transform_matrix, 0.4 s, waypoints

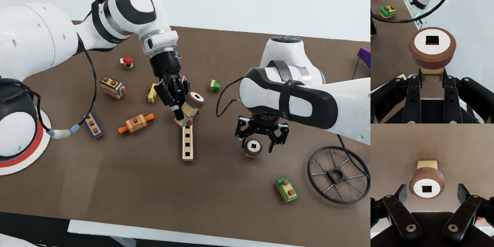R 384 -162 51, -37 3 -93, -11 -99 1, 78. L 388 59 203, -79 -40 -46, -61 45 66, 32. Camera -7 8 859, 49 6 -87, 10 -99 -1
right matrix: 0.924 -0.106 -0.366 0.384 -0.103 -0.994 0.028 -0.162 -0.367 0.011 -0.930 0.051; gripper: 0.078
left matrix: 0.059 -0.610 -0.791 0.388 -0.800 0.445 -0.403 0.059 0.598 0.656 -0.461 0.203; gripper: 0.032

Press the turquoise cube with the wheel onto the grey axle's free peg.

right matrix: 0.919 -0.109 -0.378 0.388 -0.101 -0.994 0.042 -0.156 -0.381 -0.001 -0.925 0.039; gripper: 0.079
left matrix: 0.060 -0.610 -0.790 0.388 -0.800 0.444 -0.403 0.060 0.597 0.657 -0.461 0.204; gripper: 0.000
